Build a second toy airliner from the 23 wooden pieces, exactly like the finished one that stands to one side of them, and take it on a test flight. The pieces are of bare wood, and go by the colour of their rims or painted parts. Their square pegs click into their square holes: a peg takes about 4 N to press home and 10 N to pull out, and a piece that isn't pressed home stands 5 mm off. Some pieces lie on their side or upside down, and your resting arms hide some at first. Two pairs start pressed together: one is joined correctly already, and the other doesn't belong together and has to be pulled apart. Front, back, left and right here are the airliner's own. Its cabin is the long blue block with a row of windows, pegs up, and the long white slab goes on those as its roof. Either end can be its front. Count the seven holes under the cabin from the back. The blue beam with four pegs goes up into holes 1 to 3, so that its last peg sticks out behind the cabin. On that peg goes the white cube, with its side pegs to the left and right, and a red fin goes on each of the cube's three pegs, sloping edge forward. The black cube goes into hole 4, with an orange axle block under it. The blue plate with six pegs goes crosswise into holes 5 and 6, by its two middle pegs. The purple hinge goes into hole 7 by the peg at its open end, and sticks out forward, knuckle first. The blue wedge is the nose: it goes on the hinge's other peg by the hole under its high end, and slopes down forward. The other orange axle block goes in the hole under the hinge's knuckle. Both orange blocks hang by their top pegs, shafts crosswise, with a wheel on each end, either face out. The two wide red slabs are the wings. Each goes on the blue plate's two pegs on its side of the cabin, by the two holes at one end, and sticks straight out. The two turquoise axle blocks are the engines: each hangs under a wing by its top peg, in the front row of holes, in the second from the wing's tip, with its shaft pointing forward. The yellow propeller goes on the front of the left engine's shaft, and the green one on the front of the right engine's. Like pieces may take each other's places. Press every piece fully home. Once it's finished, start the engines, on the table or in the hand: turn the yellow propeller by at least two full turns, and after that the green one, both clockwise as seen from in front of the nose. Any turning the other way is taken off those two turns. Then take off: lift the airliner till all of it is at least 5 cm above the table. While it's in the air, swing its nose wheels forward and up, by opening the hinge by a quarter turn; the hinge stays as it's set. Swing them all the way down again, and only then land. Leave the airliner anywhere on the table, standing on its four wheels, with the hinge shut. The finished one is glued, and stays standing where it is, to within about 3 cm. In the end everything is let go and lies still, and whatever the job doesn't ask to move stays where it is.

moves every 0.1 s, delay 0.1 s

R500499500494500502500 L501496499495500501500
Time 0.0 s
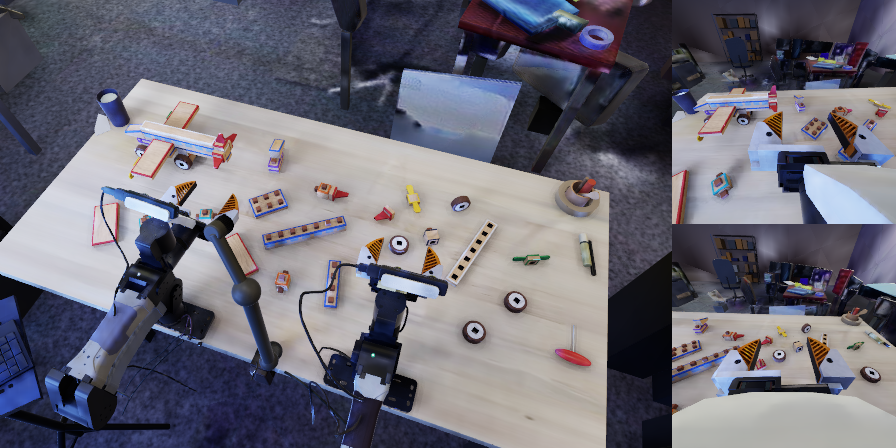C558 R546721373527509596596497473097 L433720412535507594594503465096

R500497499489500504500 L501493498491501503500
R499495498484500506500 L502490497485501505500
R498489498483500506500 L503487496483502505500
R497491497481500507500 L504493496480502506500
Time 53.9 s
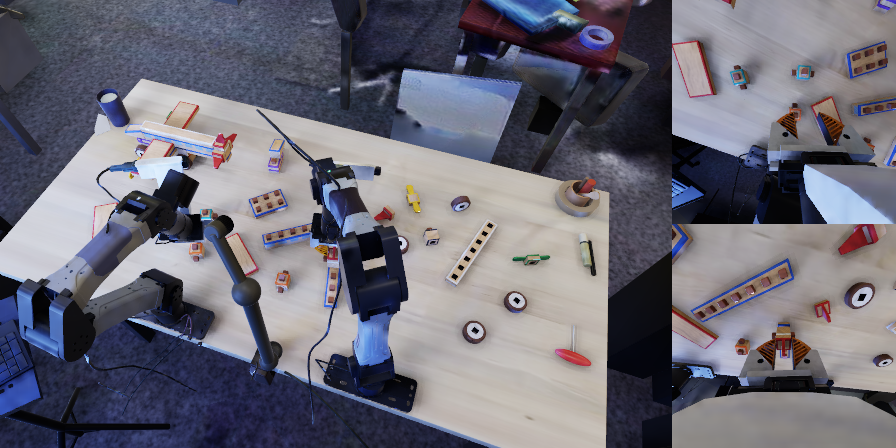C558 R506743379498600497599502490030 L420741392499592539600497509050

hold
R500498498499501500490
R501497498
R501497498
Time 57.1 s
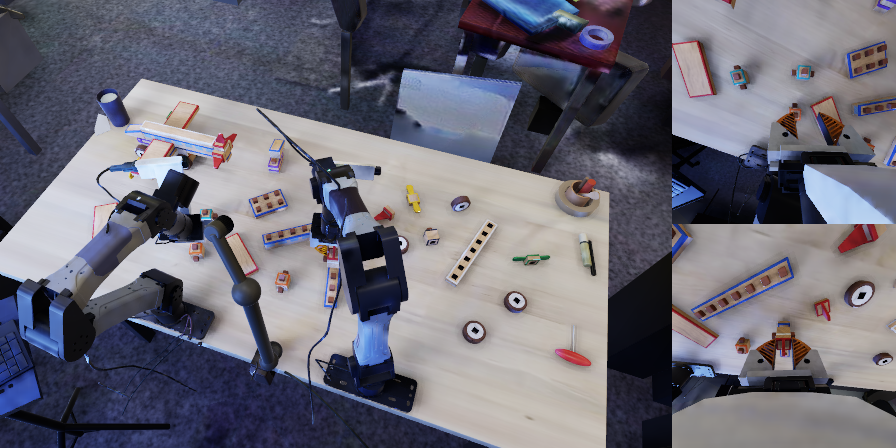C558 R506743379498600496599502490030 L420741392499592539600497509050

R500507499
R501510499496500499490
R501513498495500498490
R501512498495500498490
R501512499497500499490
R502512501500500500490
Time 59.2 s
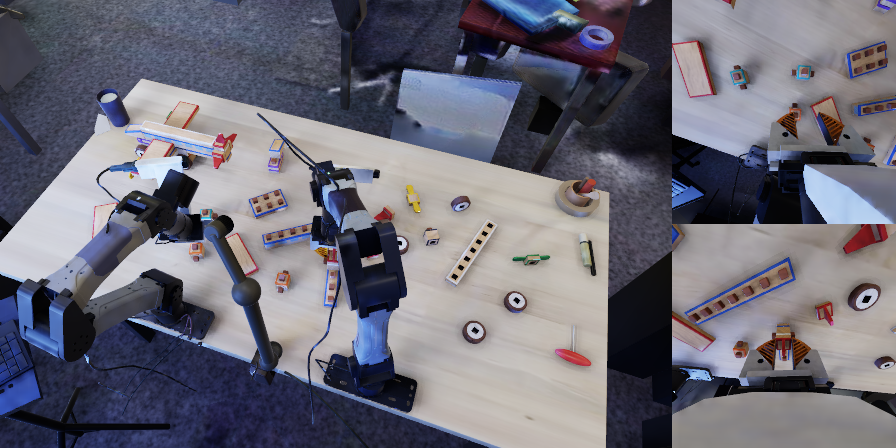C558 R506746379498600495600501491031 L420741392499592539600497509050

R500501500500500500520
hold
hold
hold
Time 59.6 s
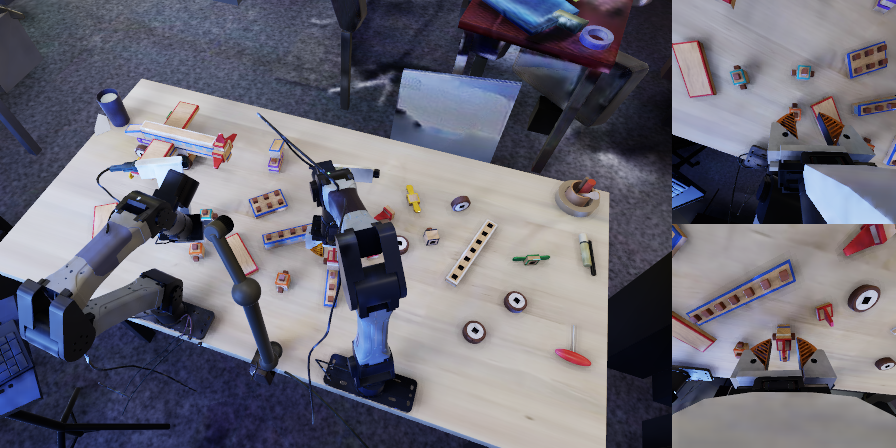C558 R506746379498600496600502491051 L420741392499592539600497509050

R500495499 L510489495496499496507
R501489499 L520479490493499493507
R501488500 L521475491493499492500
R500483499 L526472491492499491500
R500480498 L528475488489498492500
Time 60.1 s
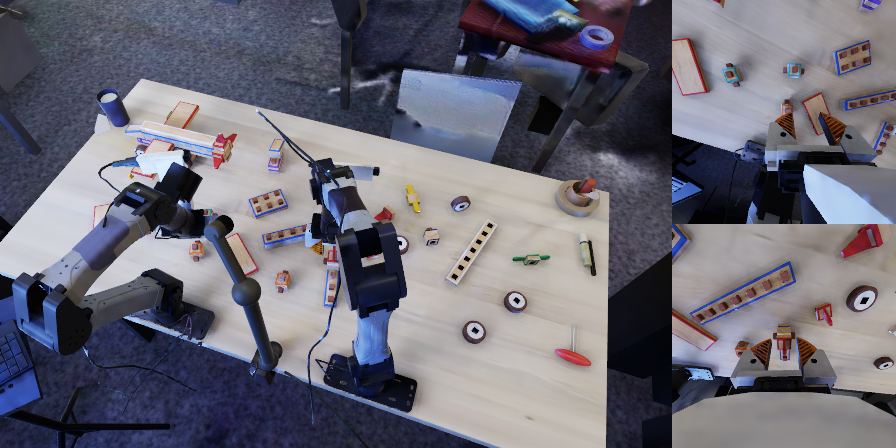C558 R506745380498600496600502491051 L425735391505593536599492508056

R501481496 L528478488489498493500
R502477496 L530478491489498494500
R502474495 L531480490488497495500
R509477499 L535480491489498496500
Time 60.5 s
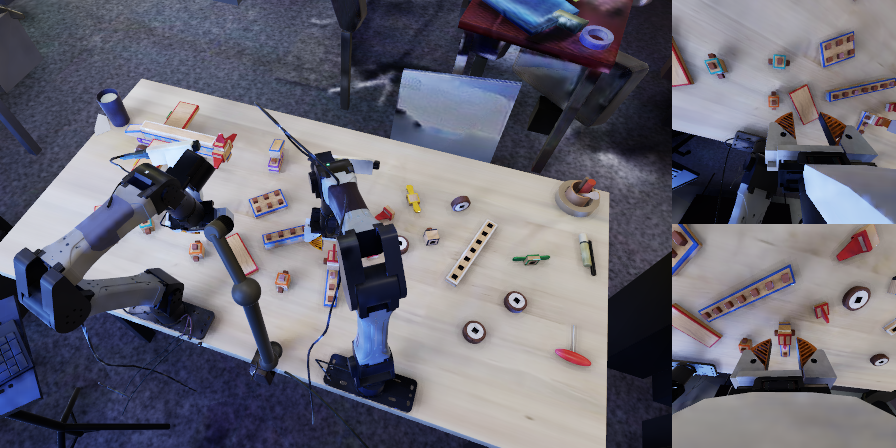C558 R505740381498600496600502491051 L434729389510596525599488508056

R516483504499500499500 L537481491489498496500
R524493505498500498500 L537485491490498498500
R527499506497500497500 L537488491490498499500
R527504507497499496500 L537490491490499500500
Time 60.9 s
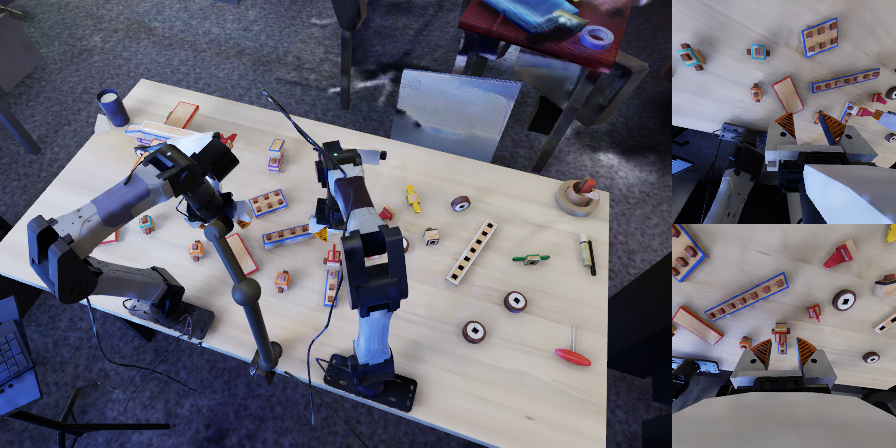C558 R509734383497600498599503490051 L446724387513598515599486507056

R528507508497498495500 L537492491490499500500
R529509508497498495500 L537494490491499501500
R531508509498499495500 L537496488492499501500
R531508509499499495500 L537499487492500501500
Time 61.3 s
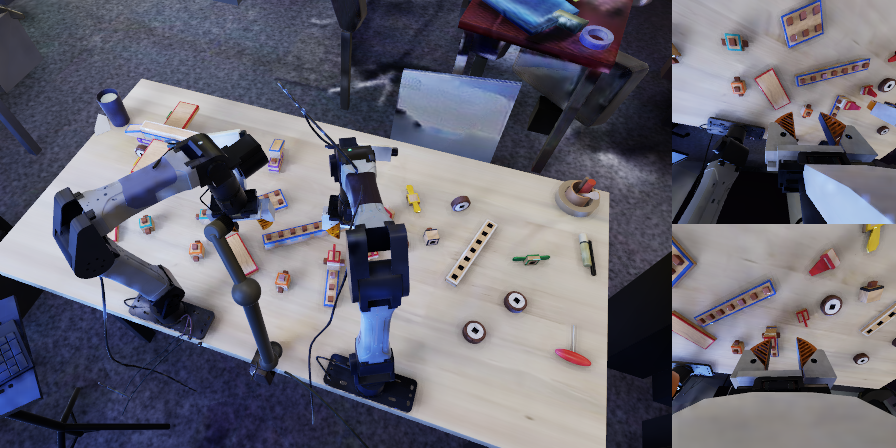C558 R517735386499600497600501490051 L459723386513599507599487506056

R532507510499499494500 L536501487492500502500
R531508509499499494500 L536503487492500503500
R532508509499499494500 L536505485493500503500
R532508508499499495500 L535507484493501503500
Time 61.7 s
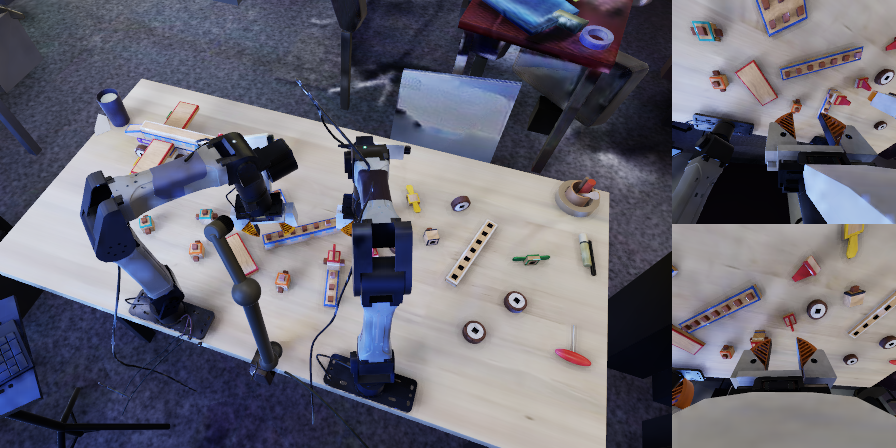C558 R525736388502600497599497490051 L472724383511599500599489504056

R533508508499500495500 L534508483494501503500
R533508507499500494500 L534510483494501503500
R533508506499500494500 L533512482494501503500
R535508504498500494500 L532515482495501503500
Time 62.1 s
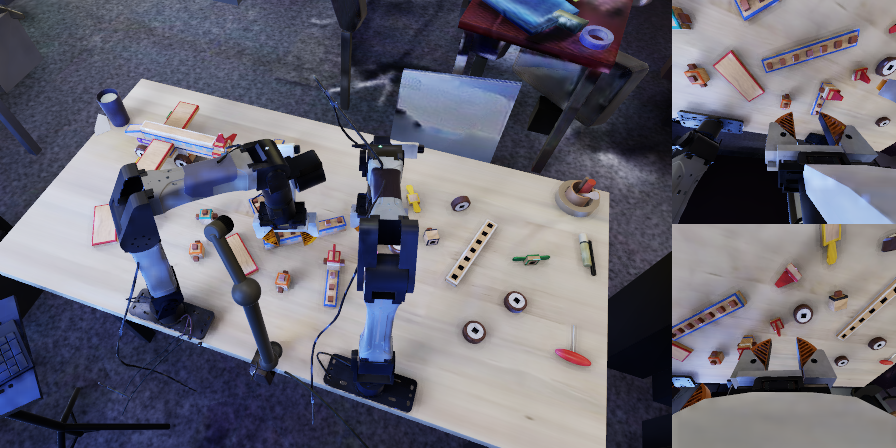C558 R534738389505600497599494489051 L483727378508599494600492501056

R539508504498500494500 L532516482495501503500
R542509502498501494500 L532518481495501503500
R543510500497502494500 L531520481496501503500
R542511498497502495500 L529522480496501503500
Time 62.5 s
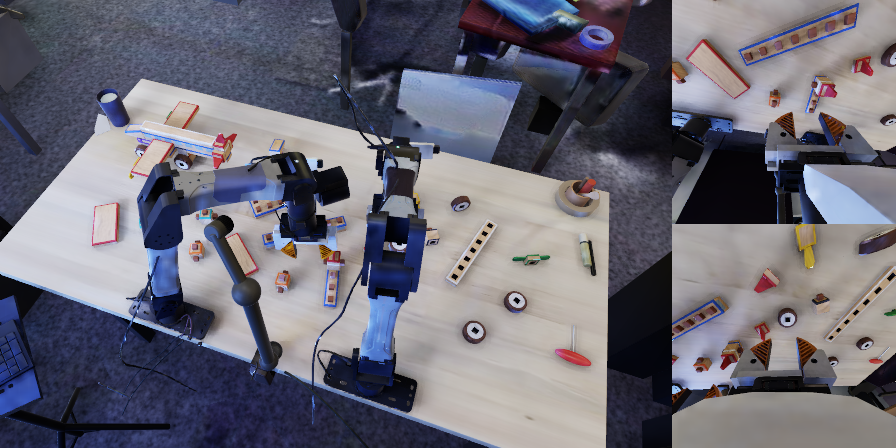C558 R545739390509600496599491487051 L493733372505599489600495498056

R542512497496503496500 L527524480496501503500
R529509498497501497500 L519516486497500502500
R518507500498500497500 L516516488497500501500
R508504501498499498500 L513516489498500501500
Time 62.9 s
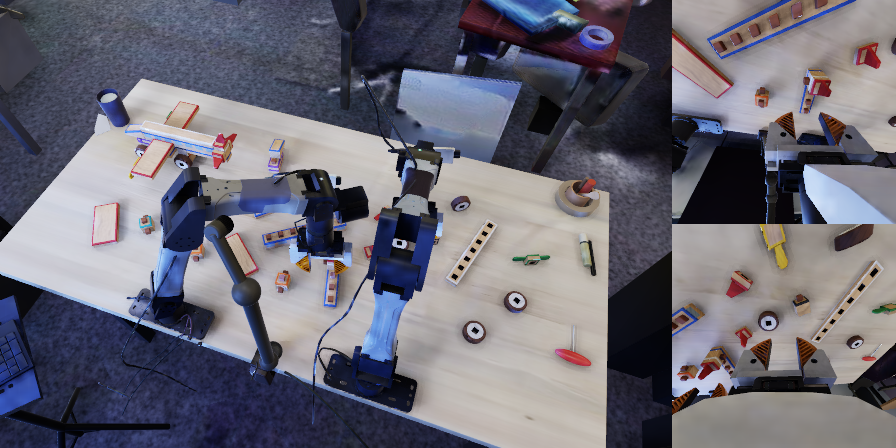C558 R556741389511599494598488483051 L500740367502599486600498495056

R504504501 L514518488498501502500
R504504501 L510515489498501502500
R503504500 L508514491
R503504500 L506512494
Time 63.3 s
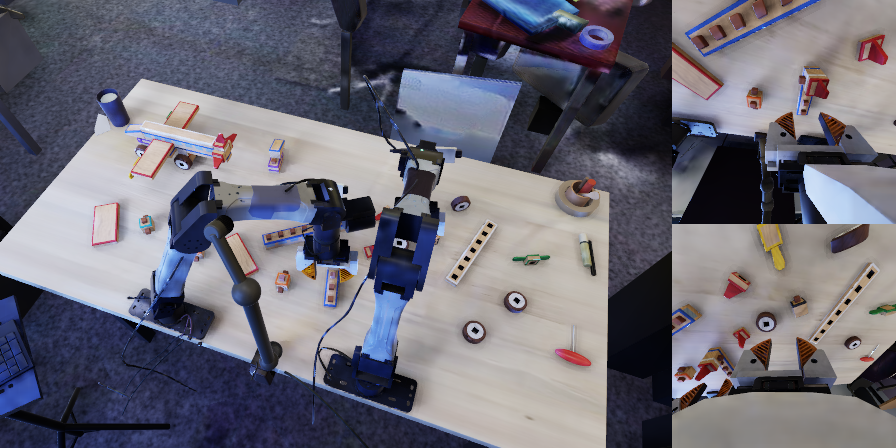C558 R557741389512599494598488484051 L503745364501599485600498493056

R502503499 L504513494
L501516493498500503500
L499518492498500504500
L498518492497500505500
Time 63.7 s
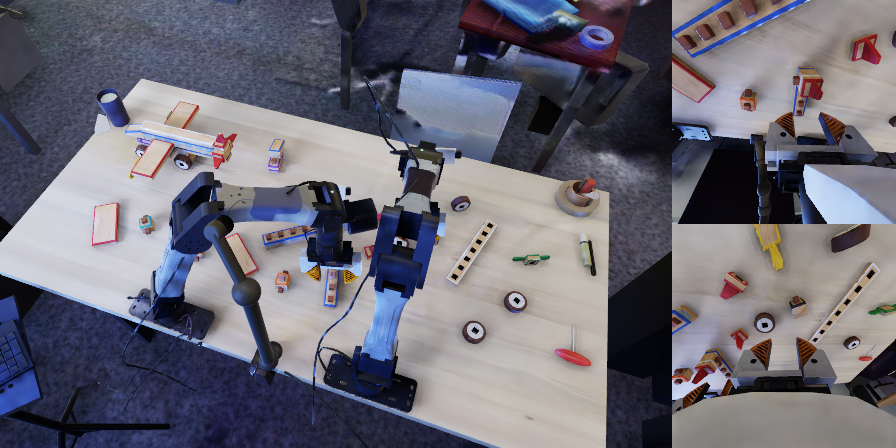C558 R557742389512599492598486484051 L505746364504599486600495493056

L497518492498500505500
L497516493498500504500
L496513494498499504500
L495510494498499504500
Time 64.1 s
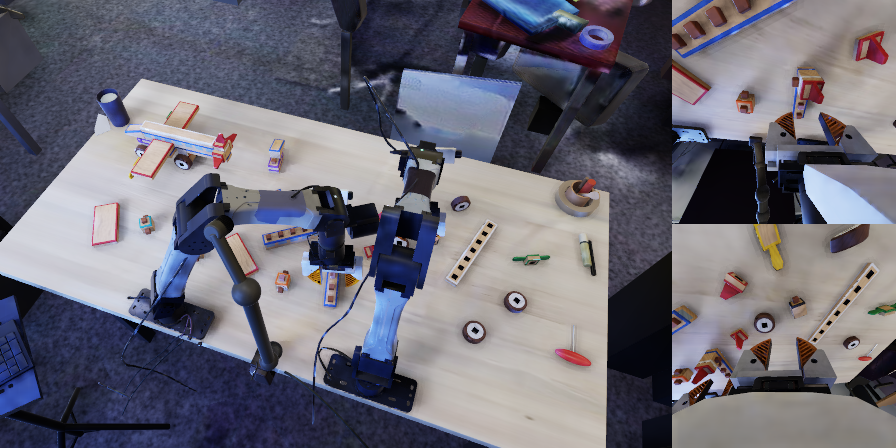C558 R557742389513599492598486484051 L506749363503599485600496493056

L495509495498499504500
L495509495498499505500
L494509495498500505500
L494507495498500504500
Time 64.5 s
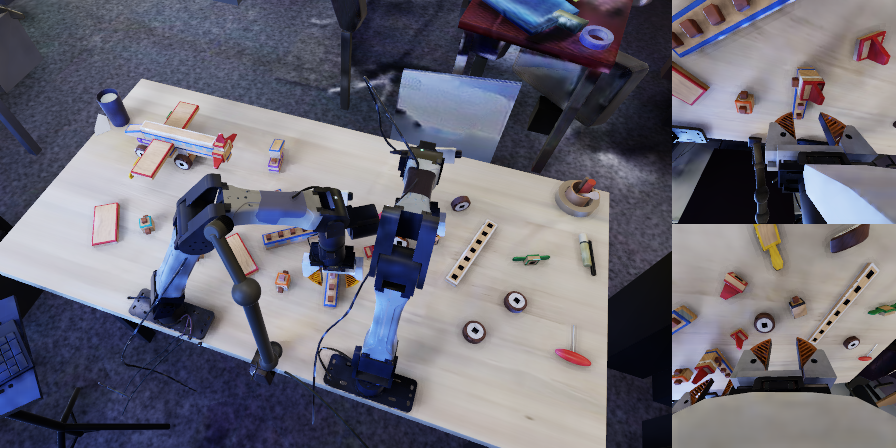C558 R557742389513599492598486484051 L506750363502599485600496493056

L495503496499500503500
L496500498
L497500499
hold
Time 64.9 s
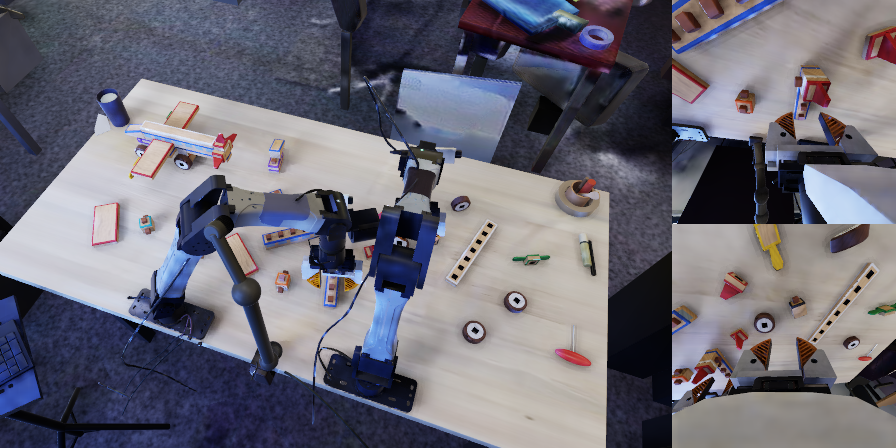C558 R557742389513599492598486484051 L505751362500599484600499493056

hold
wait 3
L501506499
L501511498
L501515497
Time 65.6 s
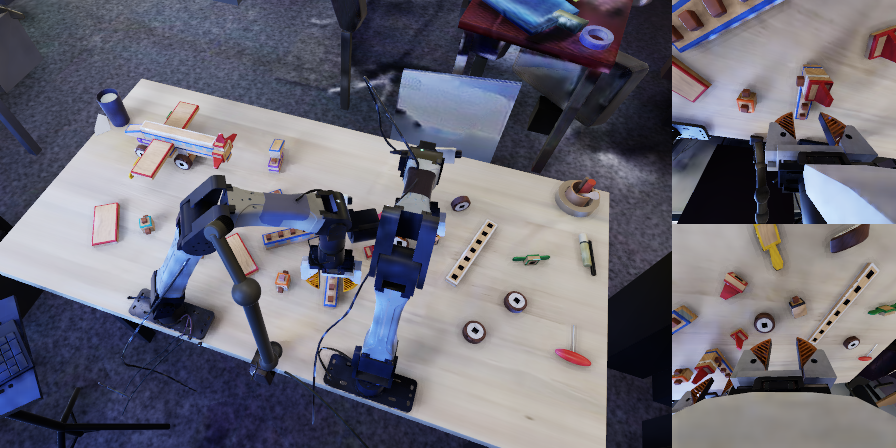C558 R557742389513599492598486484051 L504752361499599484600500494056

L501512498
L503510499
L505508500
L504510500
